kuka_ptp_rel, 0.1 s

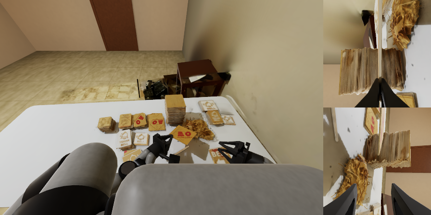R joints 56 26 47 -132 -28 -73 -35, 286 -201 122, 61 74 -29, 33 11 94, 37. L joints 31 63 -31 -143 -71 5 4, 347 16 104, 72 -66 -21, -25 3 -97, 2. Torso joints 609. Base. Camera 66 59 603, 69 0 -72, 0 -100 0

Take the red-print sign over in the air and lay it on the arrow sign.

R: PTP_REL {A1 -1.22, A2 0.42, A3 -2.12, A4 0.11, A5 1.27, A6 0.55, A7 -0.36}
R: GRIP(38.2)
L: PTP_REL {A1 -1.46, A2 -2.00, A3 -1.38, A4 0.00, A5 0.60, A6 -1.35, A7 -2.62}
L: GRIP(0.0)
